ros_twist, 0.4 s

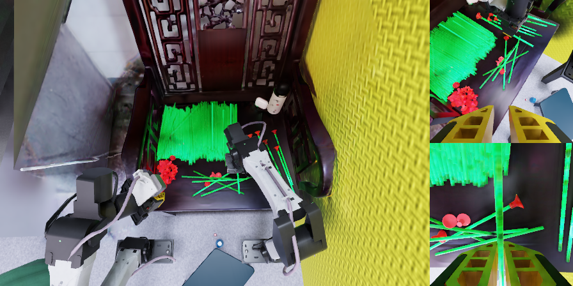R 291 -116 91, 6 4 -100, 4 -100 -4, 4. L 172 121 281, 39 -58 -71, -82 -57 2, 13. Camera 75 -45 906, 36 1 -93, -1 -100 -2

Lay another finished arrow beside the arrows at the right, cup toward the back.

right_twist: {linear: {x: 0.052, y: -0.096, z: -0.027}, angular: {x: -0.01, y: -0.04, z: 0.15}}
right_gripper: {position: 0.000}
left_twist: {linear: {x: 0.000, y: 0.000, z: 0.000}, angular: {x: 0.00, y: 0.00, z: 0.00}}
left_gripper: {position: 0.013}
